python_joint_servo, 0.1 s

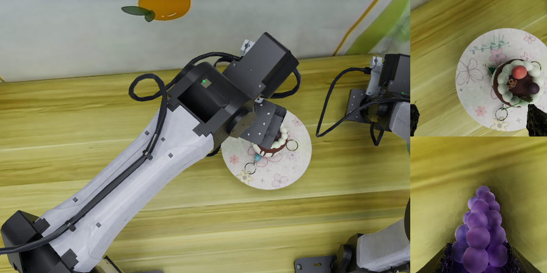R joints -16 94 47 -15 -1 -1, 350 -333 23, 45 -13 -88, -28 -96 0, 41. L joints -49 92 95 -68 -8 -18, 263 -34 225, 36 -21 -91, -50 -86 0, 87. Camera -10 52 834, 36 -3 -93, -8 -100 0
right.servo_j([-0.286, 1.643, 0.825, -0.259, -0.013, -0.012])
right.gripper.move(0.041)
left.servo_j([-0.855, 1.612, 1.653, -1.193, -0.135, -0.307])
left.gripper.move(0.087)

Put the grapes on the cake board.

right.servo_j([-0.262, 1.532, 0.904, -0.435, 0.001, 0.008])
right.gripper.move(0.026)
left.servo_j([-0.752, 1.528, 1.619, -1.252, -0.115, -0.265])
left.gripper.move(0.088)
